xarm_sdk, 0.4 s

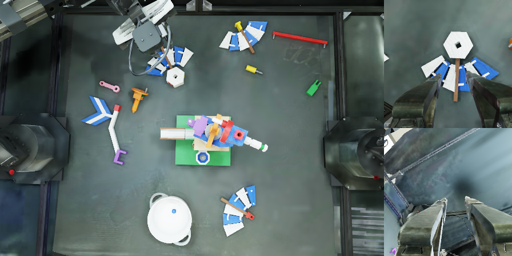R -235 -86 388, -19 97 16, 45 -6 89, 20. L 260 86 110, -30 -34 -89, -50 85 -16, 30. Camera 2 -4 694, 9 2 -100, 1 -100 -2
right.set_servo_cartesian([-235.3, -85.5, 388.0, 80.1, -25.5, -164.8])
right.set_gripper_position(290)
left.set_servo_cartesian([259.8, 85.7, 110.2, -169.8, -25.5, -154.2])
left.set_gripper_position(422)

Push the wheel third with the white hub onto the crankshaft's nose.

right.set_servo_cartesian([-235.4, -85.4, 387.8, 80.1, -25.5, -164.9])
right.set_gripper_position(292)
left.set_servo_cartesian([299.7, 100.5, 85.3, -175.5, -19.2, -154.9])
left.set_gripper_position(418)
